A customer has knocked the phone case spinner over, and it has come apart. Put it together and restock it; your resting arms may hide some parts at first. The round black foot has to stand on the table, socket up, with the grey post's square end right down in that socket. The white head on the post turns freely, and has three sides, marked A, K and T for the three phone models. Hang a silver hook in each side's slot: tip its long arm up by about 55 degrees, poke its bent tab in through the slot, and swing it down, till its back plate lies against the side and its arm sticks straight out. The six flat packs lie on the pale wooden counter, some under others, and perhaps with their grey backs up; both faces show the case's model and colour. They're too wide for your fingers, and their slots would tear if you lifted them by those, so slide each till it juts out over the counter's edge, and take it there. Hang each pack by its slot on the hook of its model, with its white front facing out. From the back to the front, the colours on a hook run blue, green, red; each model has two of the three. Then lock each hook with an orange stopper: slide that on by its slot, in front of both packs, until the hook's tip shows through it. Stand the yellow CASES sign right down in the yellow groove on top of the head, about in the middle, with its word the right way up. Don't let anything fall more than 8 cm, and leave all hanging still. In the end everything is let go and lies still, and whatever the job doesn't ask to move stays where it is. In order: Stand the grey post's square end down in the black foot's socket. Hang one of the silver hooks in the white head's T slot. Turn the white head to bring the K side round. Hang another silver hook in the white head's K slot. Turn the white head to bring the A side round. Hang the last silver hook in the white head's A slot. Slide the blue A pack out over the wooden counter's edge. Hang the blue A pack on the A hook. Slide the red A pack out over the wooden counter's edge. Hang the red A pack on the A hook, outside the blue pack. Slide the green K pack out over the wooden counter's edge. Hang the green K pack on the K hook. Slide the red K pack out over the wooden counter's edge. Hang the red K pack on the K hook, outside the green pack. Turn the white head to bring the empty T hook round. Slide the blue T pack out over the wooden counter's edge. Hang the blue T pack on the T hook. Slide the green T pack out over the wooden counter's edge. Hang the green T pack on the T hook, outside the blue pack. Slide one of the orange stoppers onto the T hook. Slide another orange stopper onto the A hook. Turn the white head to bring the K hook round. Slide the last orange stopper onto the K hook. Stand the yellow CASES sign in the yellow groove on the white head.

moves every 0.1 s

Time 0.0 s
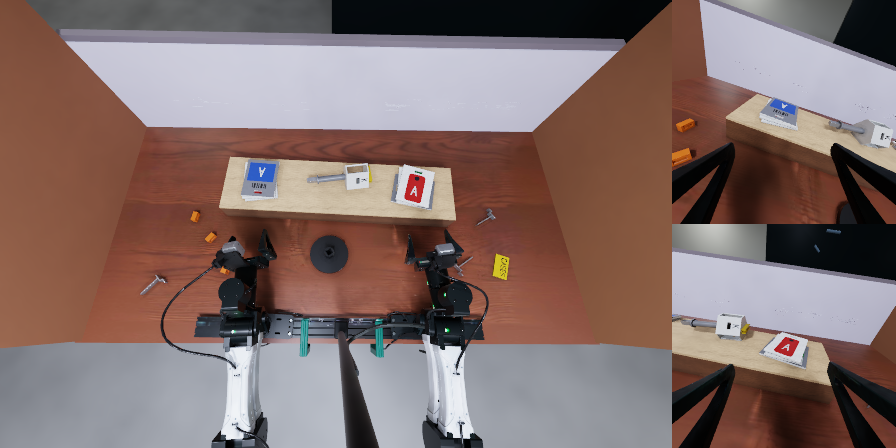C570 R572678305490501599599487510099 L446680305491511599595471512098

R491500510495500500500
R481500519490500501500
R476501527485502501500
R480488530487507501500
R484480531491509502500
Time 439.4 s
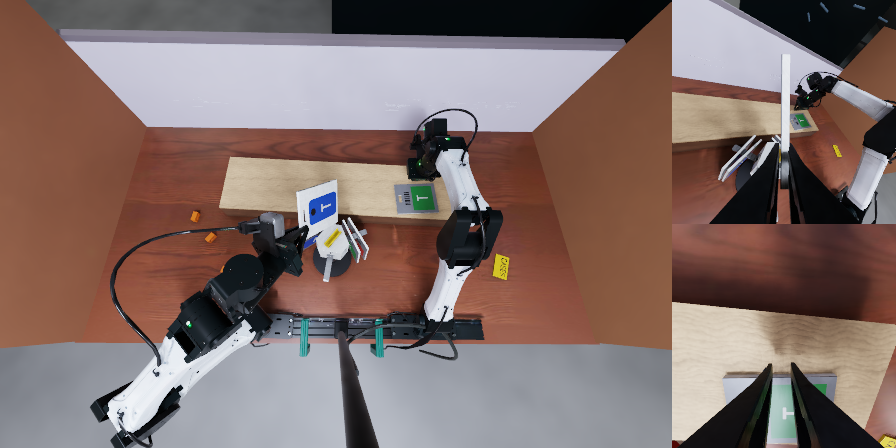C570 R576701363499597524600500505020 L491635293552533579583458463007

L516502473507523516494
L516502473507523516494
L515503472507524515494
L513503471508524515494
L512505470508524514494
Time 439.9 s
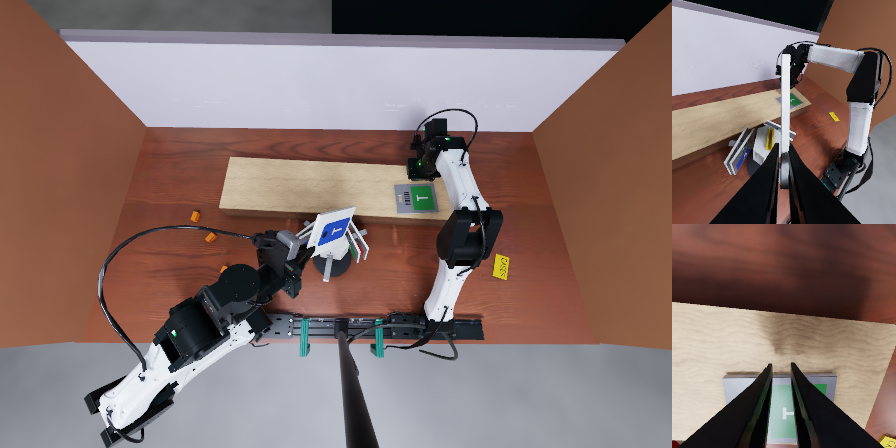C570 R576701363499597524600500505020 L495636282566539564574478437007

L511506470507525514494
L509511470505524514494
L509515469504525514494
L509518468503525514494
L507518468503525514494
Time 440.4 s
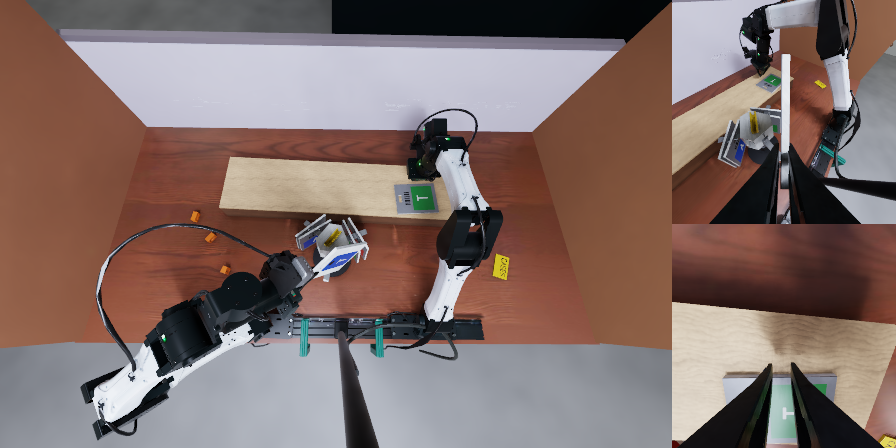C570 R576701363499597524600500505020 L497642270574551545554495416007

L505518468502526513494
L503518468502525512494
L502519469501526512494
L502520471501525513494
L503526482502522515494
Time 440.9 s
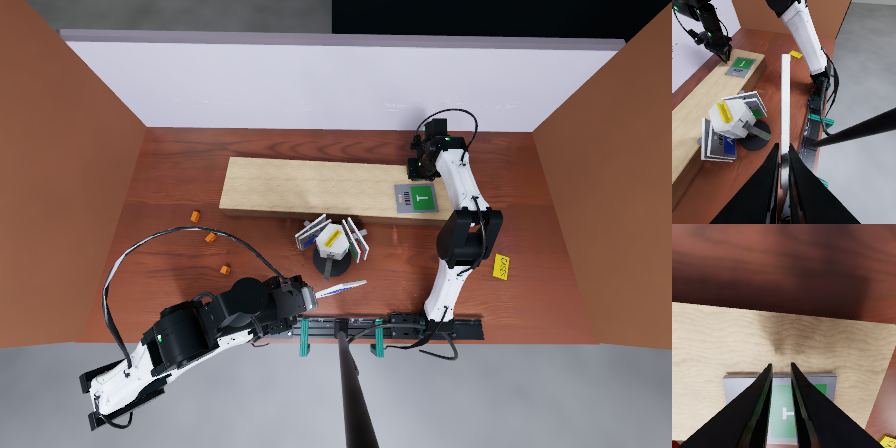C570 R576701363499597524600500505020 L495649258574564523527504404007

L505533492502520518494
L505541503501517521494
L504548509500515523494
L503542508499512518494
L498545507497512518494
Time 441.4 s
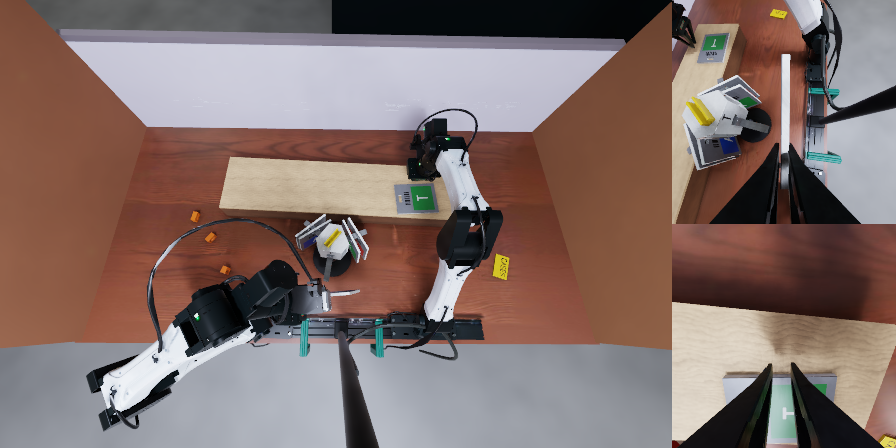C570 R576701363499597524600500505020 L496661261560579514508511401007

L494548507495513519494
L494543505495511517494
L493542503493512515494
L491539501492512513494
L490539499491511513494
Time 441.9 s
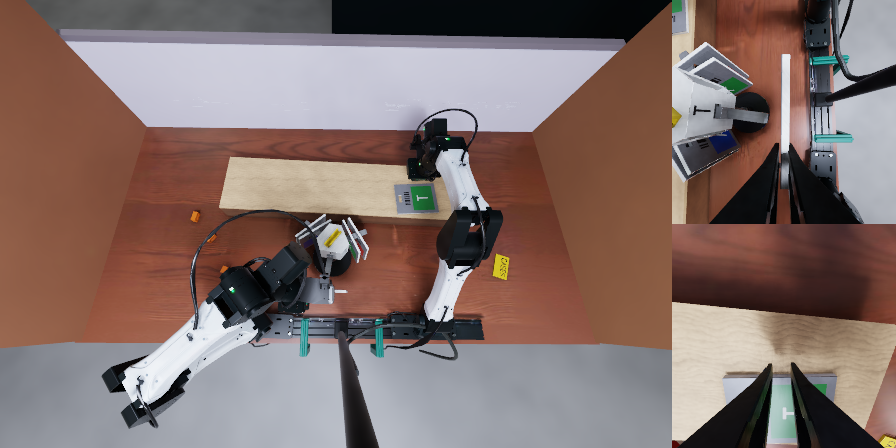C570 R576701363499597524600500505020 L494673265544590505494508401007

L493530496492509509494
L494526497492508508494
L494524498492507507494
L494523497492506506494
L496518498493504504494
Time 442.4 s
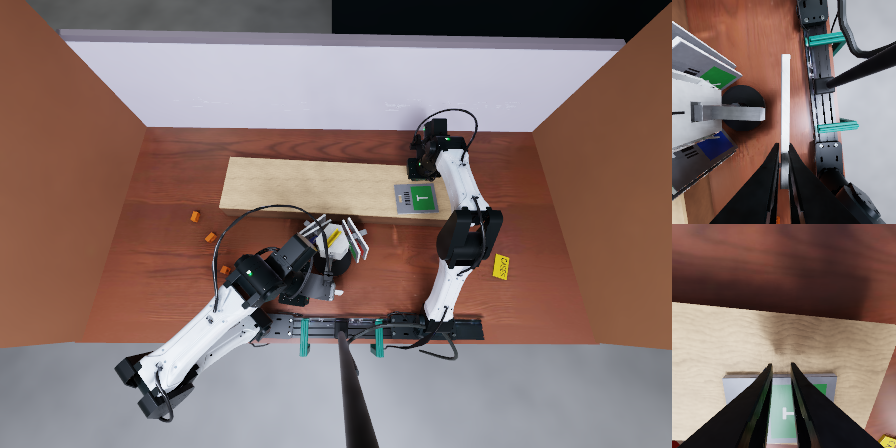C570 R576701363499597524600500505020 L492679267536593498485504401007

L499513499494502502494
L501511500494501501494
L501509499494501501494
L502507500495500500494
L503505502496500499494
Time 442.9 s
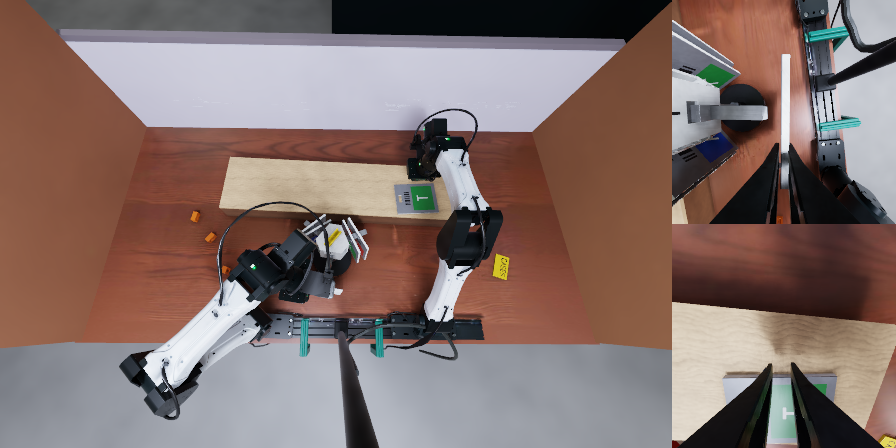C570 R576701363499597524600500505020 L492680268535593497484503401007

L504504503496500499494
L504504502496500499494
L504503500497500498494
L504502500497500498494
L504502499497500498494
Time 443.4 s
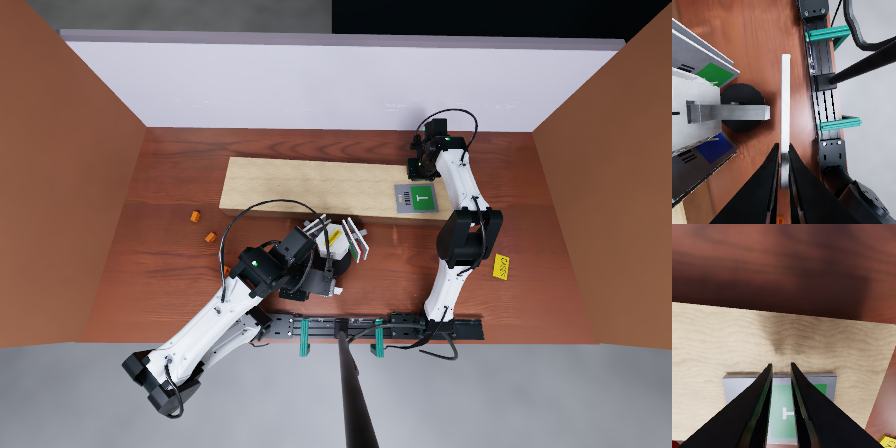C570 R576701363499597524600500505020 L492681269535594495483502401007

L504502499497499498494
L504502499497499499494
L504502499497499499494
L504502499497499499494
L504502499497499499494
L504502499497499499494
L503502499
L502501499
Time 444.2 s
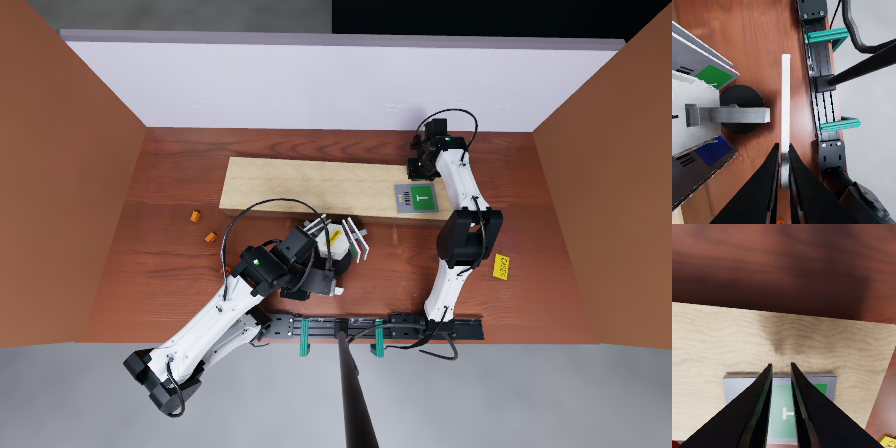C570 R576701363499597524600500505020 L493681269536593494483500402007

hold
hold
hold
L501502501
L502503502
L502505503
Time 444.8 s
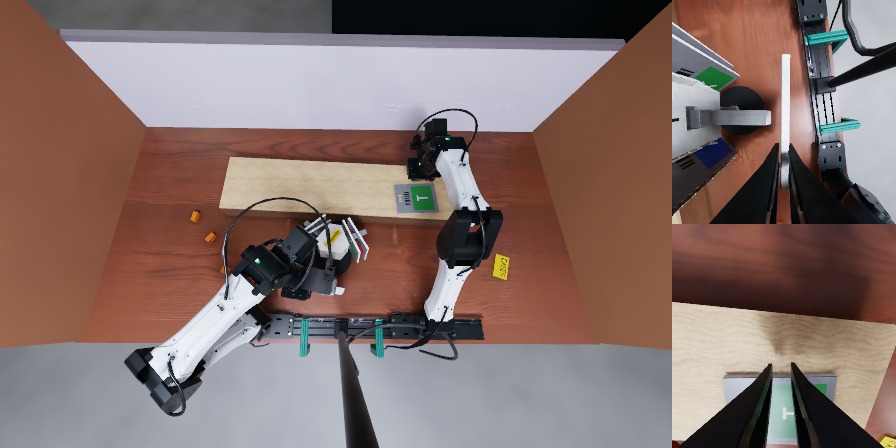C570 R576701363499597524600500505020 L493681269536593494483500401007

L502506504498499501494
L501507503497499502494
L501507503497499502494
L500504502
L500502501
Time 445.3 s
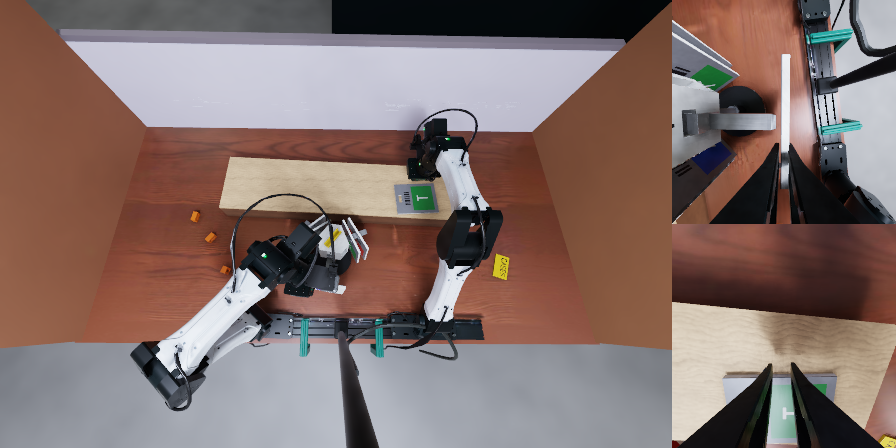C570 R576701363499597524600500505020 L494683270535593492483498401007

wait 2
L499501502
L499502503501500500494
L499502505
L499502506
L498502507501501499494
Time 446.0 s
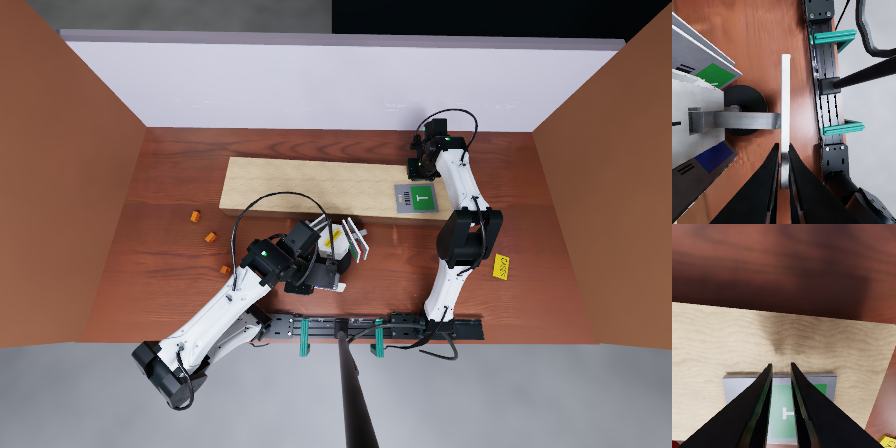C570 R576701363499597524600500505020 L494683272535593493485498401007

L499502508
L500502507
L500502506
L500501504
L500500502
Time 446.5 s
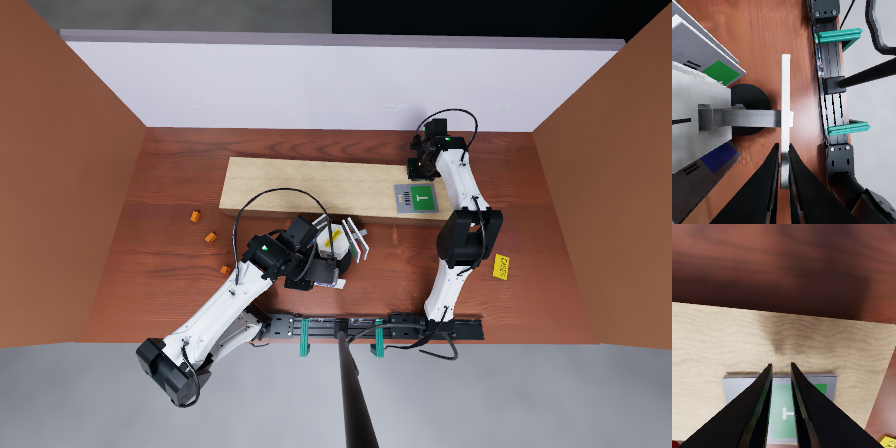C570 R576701363499597524600500505020 L494684274536593493485498401007

hold
hold
L501499504
L502499507
L502499511
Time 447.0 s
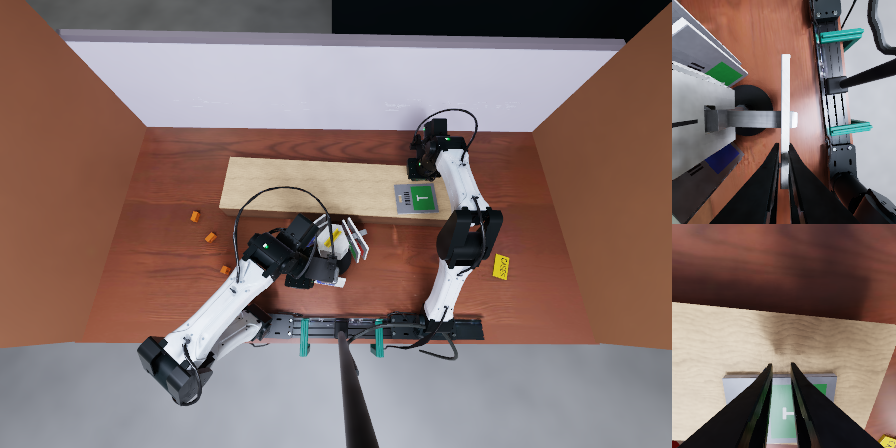C570 R576701363499597524600500505020 L494684276536593493485498401007

L503499512
L503499512
L503500511
L502500509
L502500508
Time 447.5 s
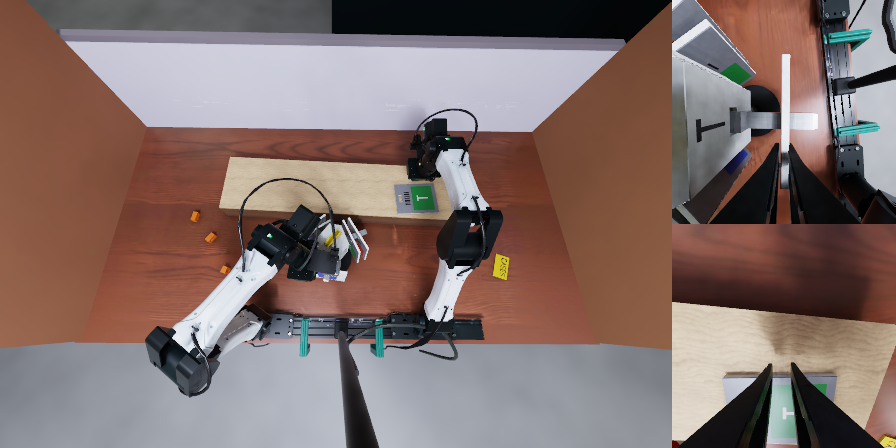C570 R576701363499597524600500505020 L496684280536593493485498401007

L502500508
L502500507
L501501506
L501501505
L500501504
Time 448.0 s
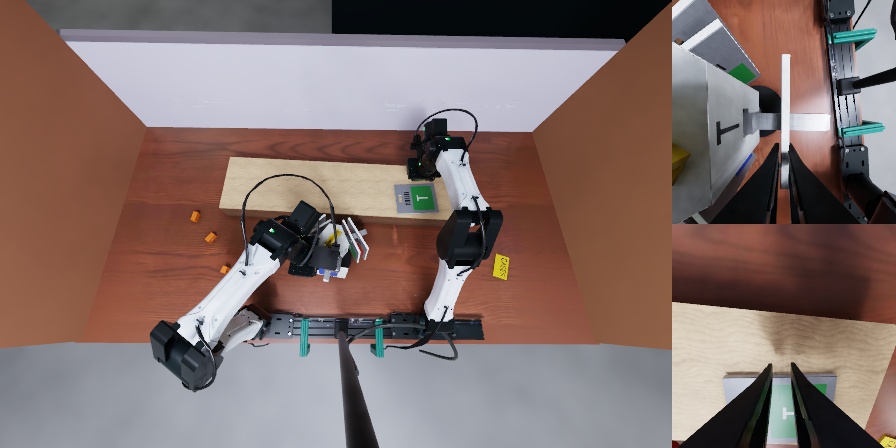C570 R576701363499597524600500505020 L496685283536593493484498401007

hold
hold
hold
hold
L500500500500500500514
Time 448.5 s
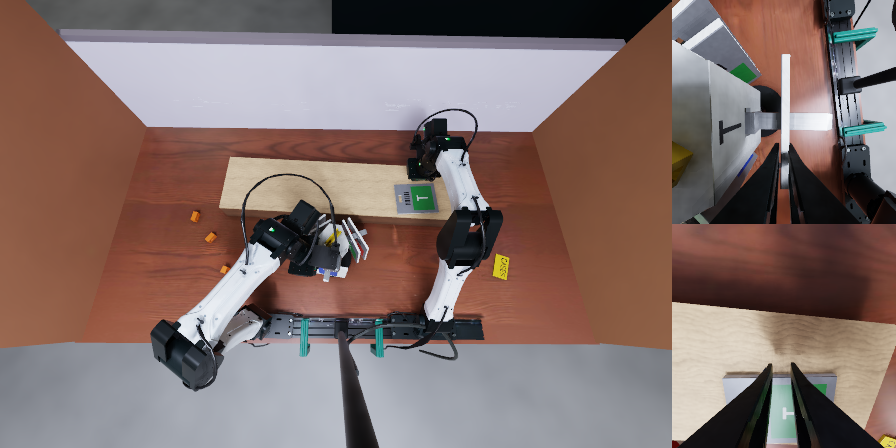C570 R576701363499597524600500505020 L496685283536593493484499401008

L500500499500500500510
L500500499500500500507
hold
hold
hold
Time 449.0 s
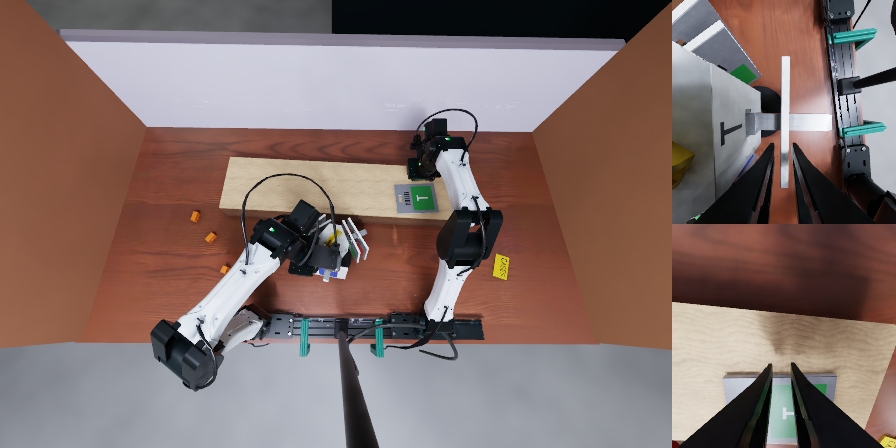C570 R576701363499597524600500505020 L496685283537593493484499401017

hold
hold
R500500500500500500540 L498496500
R500500500500500500540 L496491500
R500502499499501500528 L494485501
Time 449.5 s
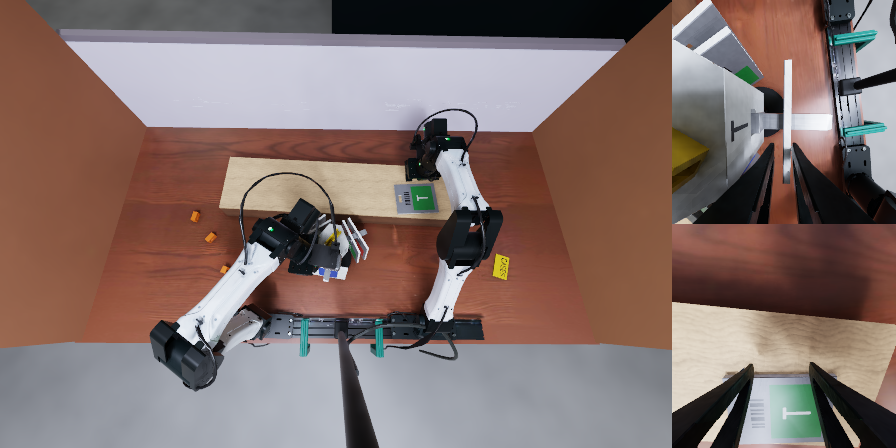C570 R576701363499597524600500505062 L496683284537593493484499401017

R501504497499501500511 L491482501
R501507496499501500505 L489483503500497501500
R501510494 L487485505500495501500
R501510494498501500500 L483491508499488502500
R501507494 L480494511499483502500
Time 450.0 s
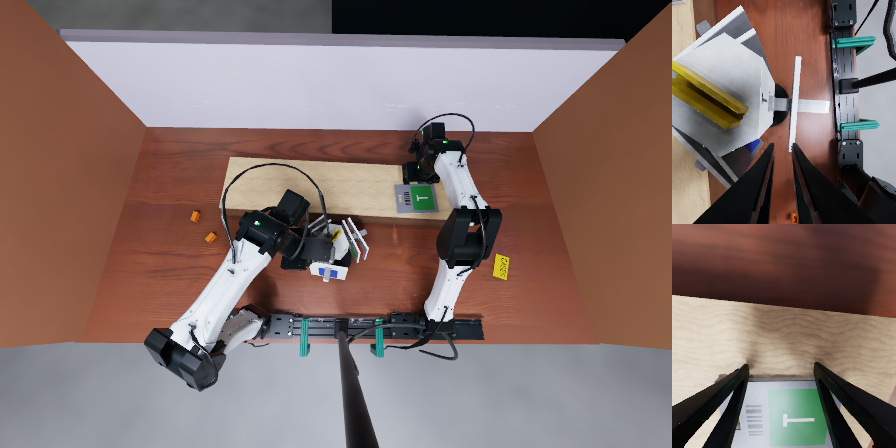C570 R576704362499598522600500505069 L492677287537593497492500400017

R501505495 L477498512498478503500
R501506494499500500500 L474498512498475504500
R500507492 L472498510497473505500
R500510491498499500500 L471499509497473505500
R500512488496497500500 L471501511497472504500
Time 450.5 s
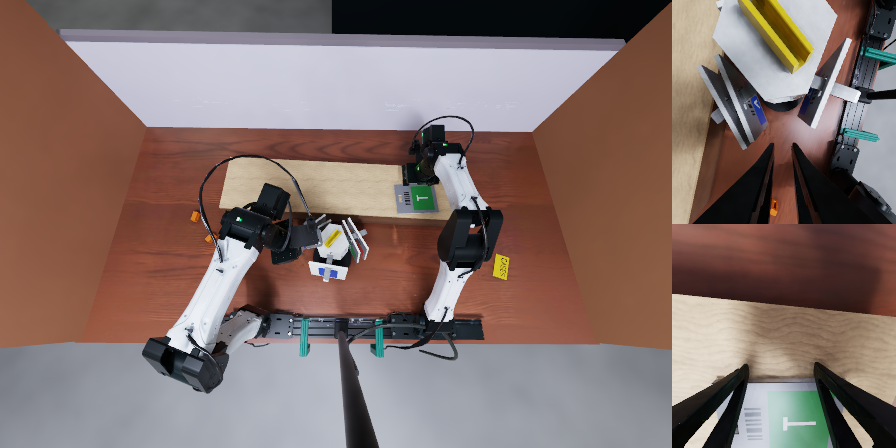C570 R576705362499597524600500505069 L483676293535594506523497403017

R499514485495496499500 L471503512497472504500
R498513479494494499500 L472508514496472504500
R498513474493491499500 L473511517496472505500
R498512472493490499500 L473515518496472505500
R498511473493489499500 L471520518494472505500
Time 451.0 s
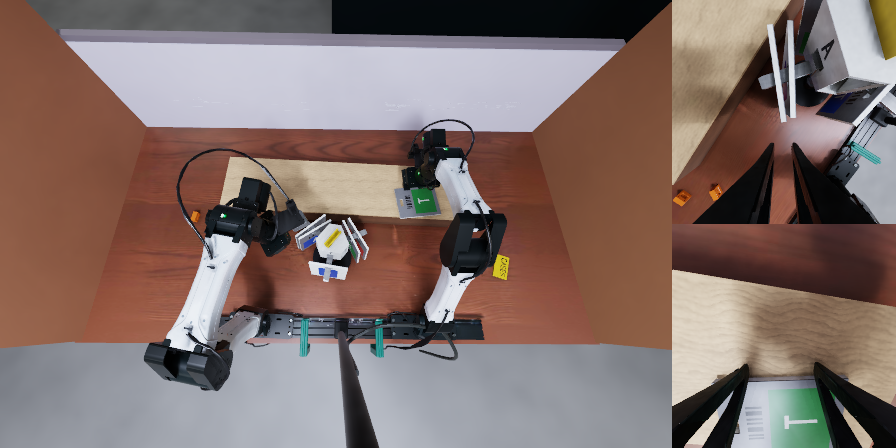C570 R575705357498597523599500511069 L473677301529594517555498416017

R498509474494490499500 L469523516493471504500
R498507477494491499500 L468525514492471504500
R499505480495492499500 L468525512492471504500
R499503484496494500500 L468525510492471504500
R499502486496496500500 L466525508492471504500
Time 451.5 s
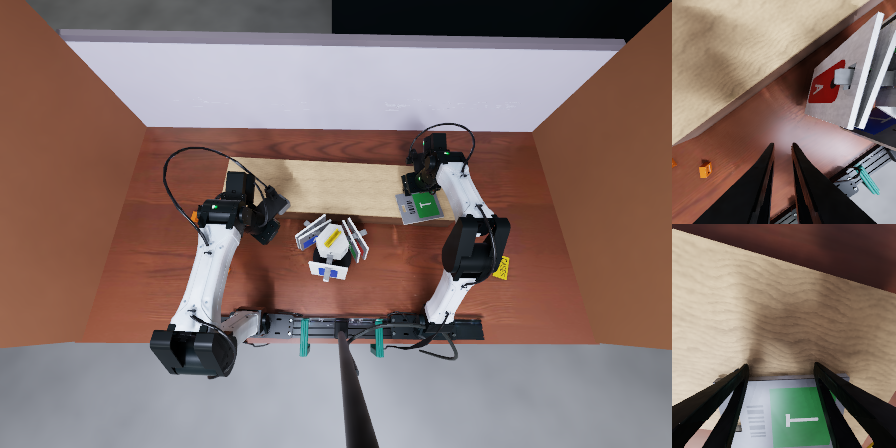C570 R575705353497598522598499519069 L462682310521595523580497440017

R499502488496497500500 L465525507492471503500
R499501490497497500500 L464525506493471503500
R500501490497498500500 L465526504493471503500
R499501491497498500500 L464526502493471503500
R499501491497498500500 L464526501492471503500
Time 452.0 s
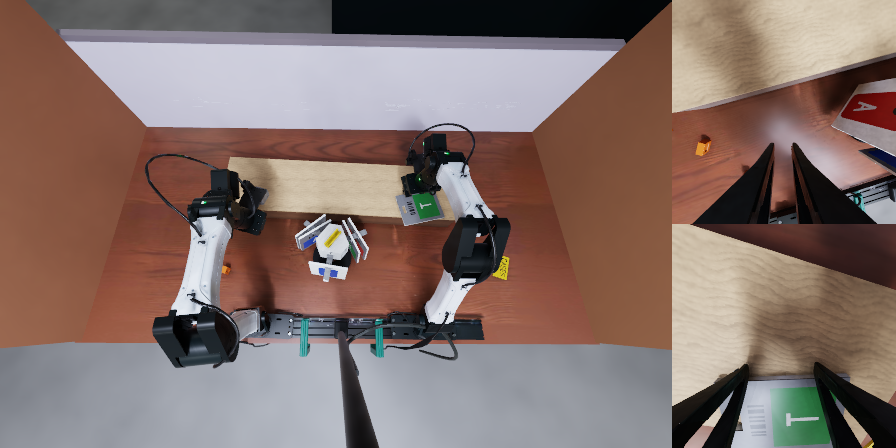C570 R575705353496598521598499520069 L450687317511596526596496472017

R499501492 L463526499493471502500
R500501492 L463526497493471502500
R500501492 L462526495493471502500
R500501492 L462526494493471502500
R499501492 L462526492494471502500
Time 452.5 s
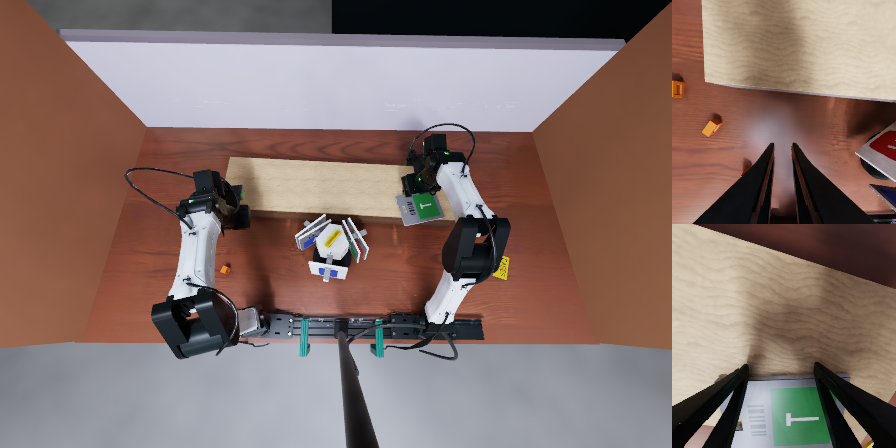C570 R575705352496598520598499520069 L435693320502596527600496507017

R499501492 L463526490494471502500
R500501494 L463526488494471502500
R500501494 L463526486494470502500
R499501494 L463527484494470501500
R499501495 L463526482494470501500
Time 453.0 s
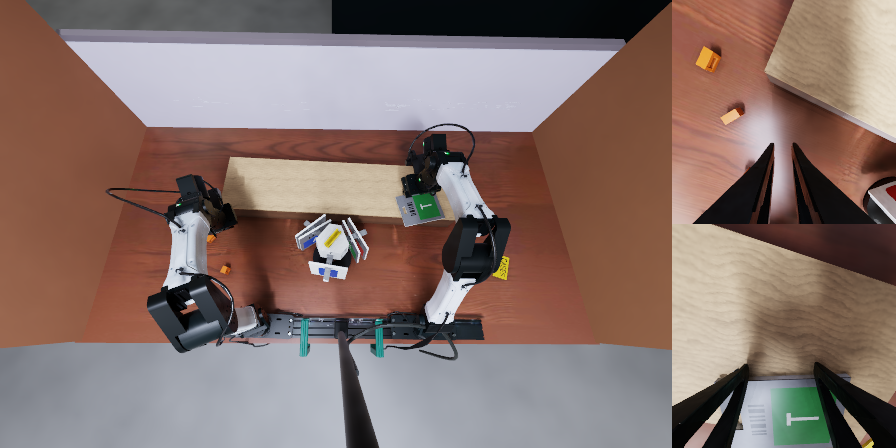C570 R575705352496598520598500521069 L421699320492596526591496541017

R500501494 L464526481494471501500
R500501495 L466525480494472501500
R500501495 L476522481494479501500
R500501494 L480521481495481501500
R499501495 L482519482495483501500
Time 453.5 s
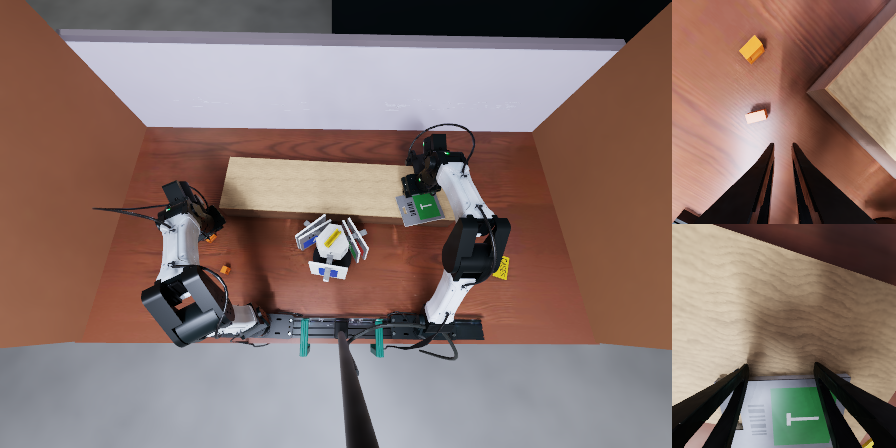C570 R575705352496598520598500521069 L409703318485596524576496564017

R500501495 L482519481495483501500
R500501494 L485519482494485501500
R500501495 L490517483494489501500
R500501495 L492516484494491501500
R500501495 L492516484494491501500
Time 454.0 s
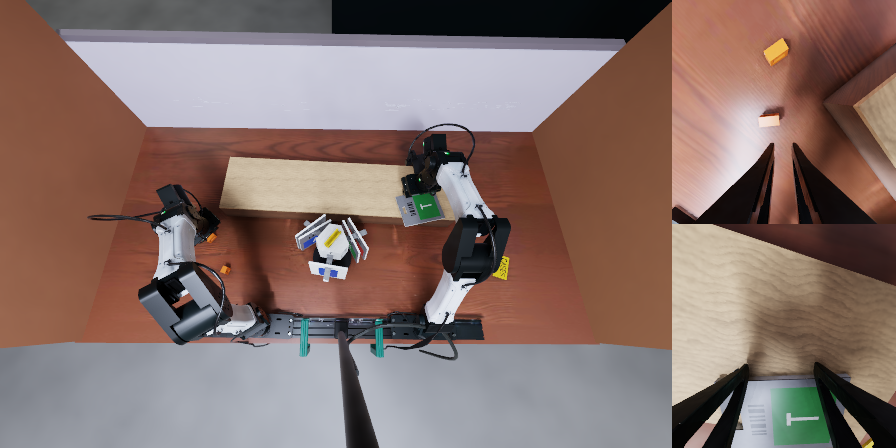C570 R575705352496598520598500521069 L405705317482596522567496574017

R500501495 L491516483494491501500
R500501495 L491517483494490500500
R499501495 L491516483495490500500
R500501496 L493515484495492501500
R500501496 L496514485494494501500
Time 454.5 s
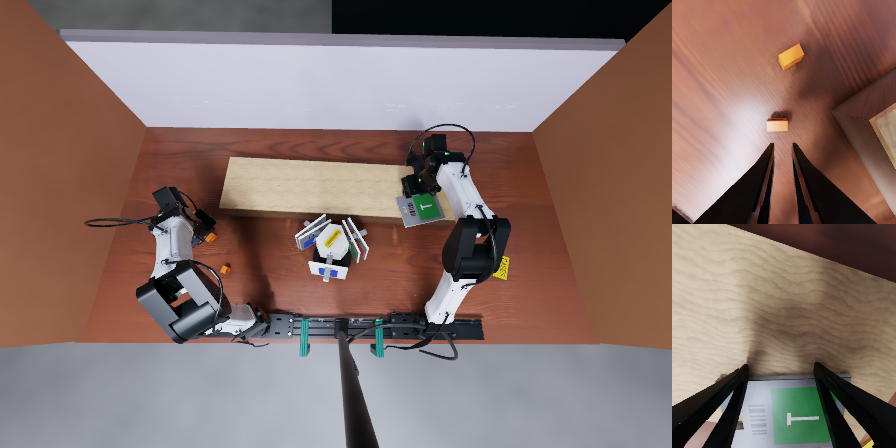C570 R575705351496598519598500521069 L401706315480596521561496579017

R500501497 L499513486494496500500
R500501497 L499513486494497500500
R500501497 L499513486494497500500
R500501497 L500513486494497500500
R500501497 L500513487494497500500
R500501497 L500513487494497500500
R500501498 L500513487494497500500
L500512487494497500500
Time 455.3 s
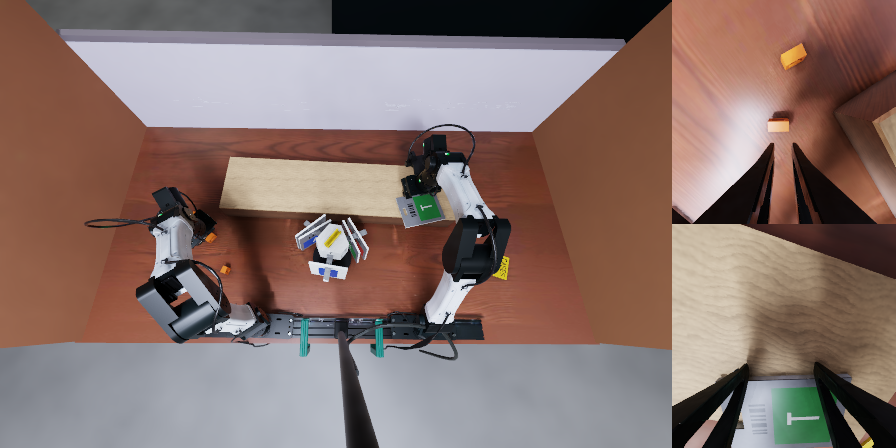C570 R575705351496598518598500522069 L401707315480596520561496579017

L500512487494497500500
L500510488495498500500
L500509489495498501500
L500509489496498501500
L500508490496498500500
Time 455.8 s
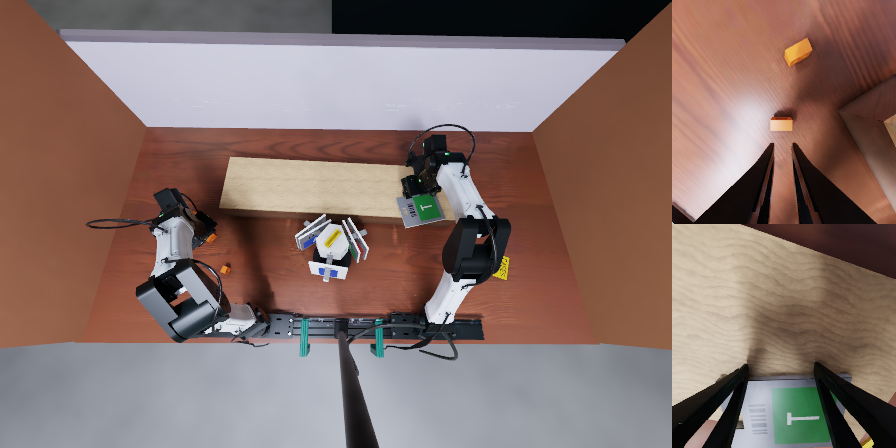C570 R575705351496598518598500522069 L401708314480596518560497580017

L500507491496498500500
L500506492497498500500
L500506492497498501500
L500506492496498500500
L500506492496498500500
L500506492497499501500
L500506492497499501500
L500506492496499501500
L500505492497498501500
L499505493497498501500
L500505493497499500500
R500493503503500500474 L500505493497499501500
R500486507507500500474 L500505493497499501500
